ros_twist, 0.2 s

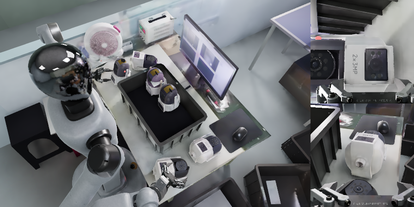R 297 -331 183, 78 23 -58, 26 -96 -2, 102. L 257 512 74, 91 -22 -34, -35 -1 -94, 88. Camera 32 -534 1346, 26 45 -85, 87 -49 0

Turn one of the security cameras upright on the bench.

right_twist: {linear: {x: 0.000, y: 0.000, z: 0.000}, angular: {x: 0.00, y: 0.00, z: 0.00}}
right_gripper: {position: 0.102}
left_twist: {linear: {x: 0.001, y: -0.001, z: 0.001}, angular: {x: 0.00, y: 0.00, z: 0.00}}
left_gripper: {position: 0.048}
